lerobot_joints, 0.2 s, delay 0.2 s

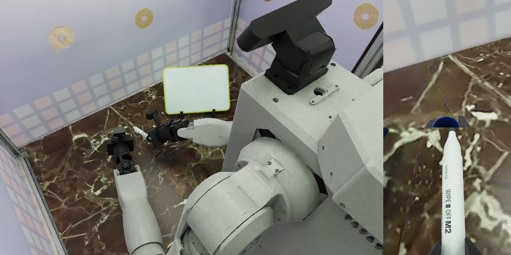R joints -16 -18 52 97 -65 -29 -45, 538 96 55, 64 33 -70, 22 -94 -25, 15. L joints -2 24 -18 -88 14 -3 -1, 634 198 64, 95 -27 -14, -29 -95 -14, 15. Camera -86 367 1030, 47 -37 -80, -59 -81 2
{"right_j1.pos": -16.0, "right_j2.pos": -17.9, "right_j3.pos": 52.3, "right_j4.pos": 97.0, "right_j5.pos": -65.4, "right_j6.pos": -29.0, "right_j7.pos": -44.8, "right_grip.pos": 16, "left_j1.pos": -1.9, "left_j2.pos": 23.5, "left_j3.pos": -18.3, "left_j4.pos": -87.7, "left_j5.pos": 13.6, "left_j6.pos": -3.2, "left_j7.pos": -0.6, "left_grip.pos": 17}

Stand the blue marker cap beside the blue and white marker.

{"right_j1.pos": -17.4, "right_j2.pos": -12.9, "right_j3.pos": 54.9, "right_j4.pos": 90.2, "right_j5.pos": -55.1, "right_j6.pos": -29.3, "right_j7.pos": -44.9, "right_grip.pos": 0, "left_j1.pos": -2.9, "left_j2.pos": 23.0, "left_j3.pos": -15.2, "left_j4.pos": -87.7, "left_j5.pos": 19.8, "left_j6.pos": 3.0, "left_j7.pos": 0.5, "left_grip.pos": 0}
